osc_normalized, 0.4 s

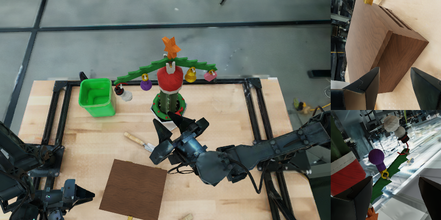R 48 -16 342, 80 60 -3, -54 73 41, 51. L -141 241 101, 2 -88 -48, -29 46 -84, 32. Camera -149 -7 843, 40 -2 -91, -3 -100 1

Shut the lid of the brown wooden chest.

done
